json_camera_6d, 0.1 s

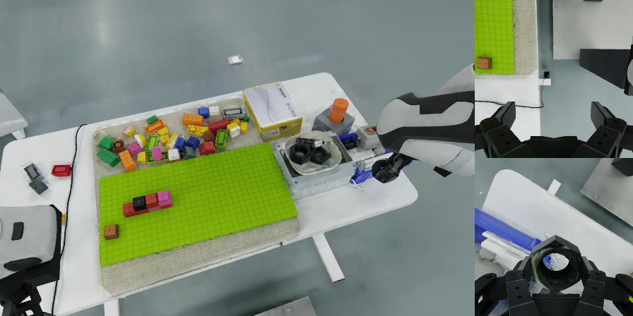R 376 25 762, -8 47 88, -66 64 -40, 52. L -293 203 473, 1 59 81, 29 77 -57, 85. Camera 809, 0 -57 -82
{"right": {"position": [0.376, 0.025, 0.762], "rotation": [0.747, 0.612, -0.259, -0.660, 0.636, -0.401], "gripper": 0.052}, "left": {"position": [-0.293, 0.203, 0.473], "rotation": [0.956, -0.244, 0.162, 0.292, 0.771, -0.566], "gripper": 0.085}}

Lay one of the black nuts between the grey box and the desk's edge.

{"right": {"position": [0.379, 0.056, 0.802], "rotation": [0.758, 0.560, -0.335, -0.651, 0.628, -0.426], "gripper": 0.012}, "left": {"position": [-0.293, 0.204, 0.473], "rotation": [0.956, -0.244, 0.162, 0.292, 0.771, -0.566], "gripper": 0.085}}
